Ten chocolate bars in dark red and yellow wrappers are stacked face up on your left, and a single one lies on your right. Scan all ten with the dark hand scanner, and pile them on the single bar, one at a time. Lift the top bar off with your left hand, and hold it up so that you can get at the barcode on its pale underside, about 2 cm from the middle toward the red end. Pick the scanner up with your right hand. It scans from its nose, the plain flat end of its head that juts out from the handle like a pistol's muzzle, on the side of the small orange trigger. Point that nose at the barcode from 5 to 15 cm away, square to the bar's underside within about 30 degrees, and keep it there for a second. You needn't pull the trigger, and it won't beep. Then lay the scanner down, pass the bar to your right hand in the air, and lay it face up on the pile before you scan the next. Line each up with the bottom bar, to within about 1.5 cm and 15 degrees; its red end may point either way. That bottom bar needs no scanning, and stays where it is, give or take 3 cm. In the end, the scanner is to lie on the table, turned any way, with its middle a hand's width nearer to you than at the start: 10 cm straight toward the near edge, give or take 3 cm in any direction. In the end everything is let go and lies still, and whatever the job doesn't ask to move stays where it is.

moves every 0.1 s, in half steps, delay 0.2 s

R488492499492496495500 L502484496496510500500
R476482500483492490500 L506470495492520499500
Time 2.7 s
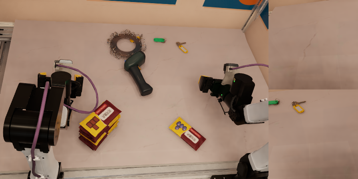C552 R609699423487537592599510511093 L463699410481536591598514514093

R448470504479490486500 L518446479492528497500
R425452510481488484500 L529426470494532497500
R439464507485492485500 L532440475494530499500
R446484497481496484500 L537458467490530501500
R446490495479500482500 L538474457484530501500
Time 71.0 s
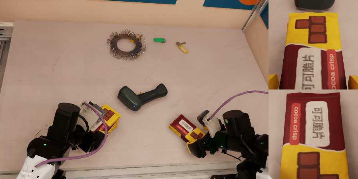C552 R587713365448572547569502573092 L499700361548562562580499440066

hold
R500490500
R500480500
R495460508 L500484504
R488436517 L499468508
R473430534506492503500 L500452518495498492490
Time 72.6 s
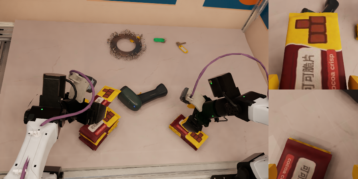C552 R575703381447581524535495594071 L499686373563556553577460450066

R447484538503436494500 L515430556487498447490
R451488534501436492500 L515432556487498447490
R451494530497436492500 L513434555487498447490
R453496528495438490500 L511436555486498449490
R454498522495440490500 L509438557486498449490
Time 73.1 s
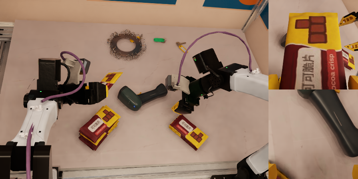C552 R564699394447584510499488599071 L501679383576542550563434460066

R472502504493454493500 L508446543491500461490
R472506494490456495500 L507454537495502469490
R475508490486460495500 L505458535498502476490
R470508499488462495500 L503464534498502478490
R474508496488466497500 L501470530500500482490
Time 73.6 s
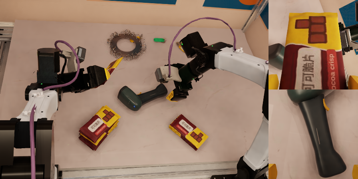C552 R558698403452588499472486595071 L503673391583529549547417470066

R481512486486472497500 L500474520501502486490
R483514485486476497500 L501476514503502490490
R483516485486480499500 L499480510504502494490
R483518487486482499500 L499482508504502496490
R485516489486484499500 L499486508
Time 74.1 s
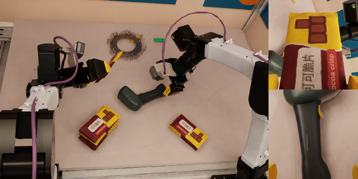C552 R554698407456589492457486589071 L504671395584524548540413472066

R485514491486484499500 L499486508
R489512485486488499500 L497488506
R492512481486490499500 L498494504
R494512477486494501500
R494512479488494501500
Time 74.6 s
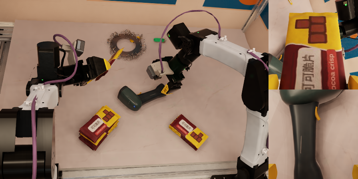C552 R552699408458590490451487586071 L503669395585522548539413470066

R494512481488494501500
R494512481488494501500
R493510483488496501500
R495506488490498501500
R497498492494498503500
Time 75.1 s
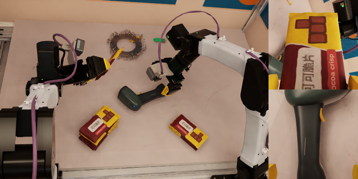C552 R552700407459590486450490586071 L503669396585521548539413470066

R496496496
hold
hold
hold
hold
